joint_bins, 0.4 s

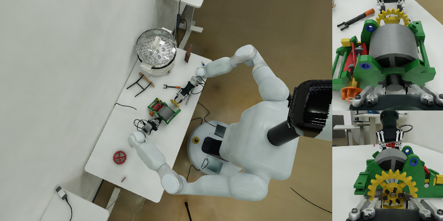R joints -22 37 -58 65 60 37 -40, 461 -153 48, 34 90 -26, 93 -36 -2, 35. L joints -1 -67 56 -44 -27 -17 69, 527 15 51, -22 -67 -71, -93 37 -7, 28. Camera 390 213 1336, 9 -21 -97, -93 -37 0

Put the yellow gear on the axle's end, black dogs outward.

129 132 128 130 125 124 134 0 128 128 128 128 128 128 128 0
